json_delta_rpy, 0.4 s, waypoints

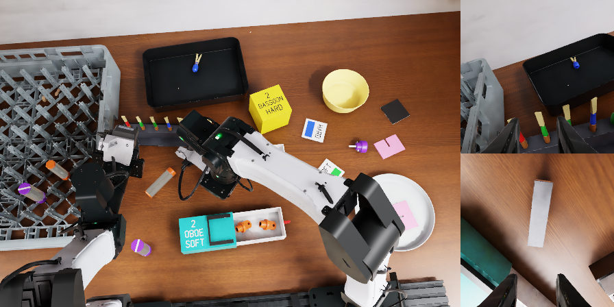R 269 17 99, 3 6 -100, 80 -60 -1, 28. L 383 212 159, 96 -20 -21, -24 -95 -19, 27. Camera 21 11 915, 36 -2 -93, -8 -100 -1

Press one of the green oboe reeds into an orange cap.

{"right": {"position": {"x": -28.1, "y": -27.7, "z": 19.5}, "rotation": {"roll": 6.7, "pitch": -5.2, "yaw": 14.8}, "grip": 0.31}, "left": {"position": {"x": 8.9, "y": 9.2, "z": -73.9}, "rotation": {"roll": -9.0, "pitch": 9.0, "yaw": 4.7}, "grip": 0.28}}
